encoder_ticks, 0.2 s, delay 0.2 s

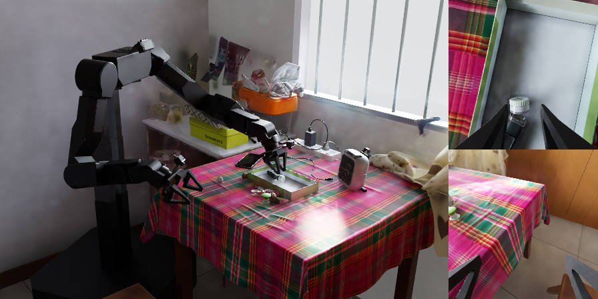R joints 4 16 -12 -105 -20 6 37, 440 -331 99, 92 -1 -39, -2 -100 -3, 99. L joints 53 -9 -53 51 44 12 -60, 636 81 56, 43 -13 -89, -32 -95 -2, 37. Camera 1045 -1661 792, -33 88 -34, 94 35 0
2094,2226,1909,857,1825,2112,2464,99,2654,1950,1443,2626,2545,2184,1367,37

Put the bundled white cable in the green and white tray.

2094,2226,1909,857,1825,2112,2464,99,2614,1961,1426,2756,2489,2298,1342,38
